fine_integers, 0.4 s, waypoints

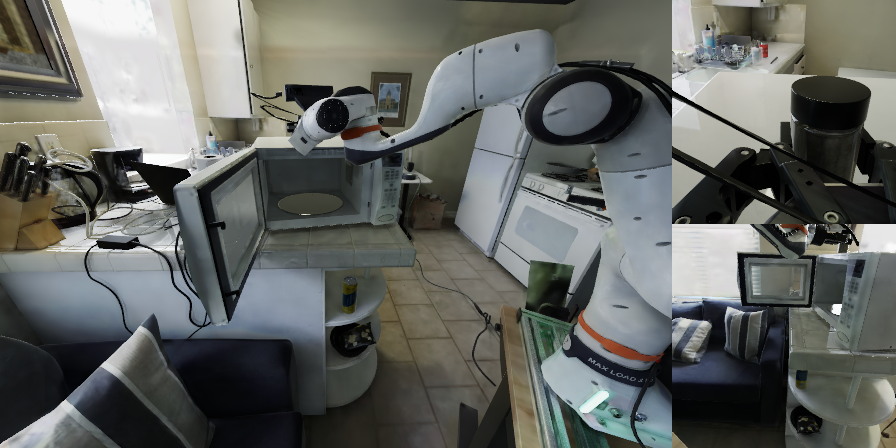R 862 -121 934, 73 -66 -14, -67 -74 0, 45. Camera 323 587 982, 45 -79 -41, -86 -50 2
86225,-12147,93371,19343,-7434,16740,4455

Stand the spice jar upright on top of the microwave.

86348,-12065,93373,19331,-7424,16764,1204
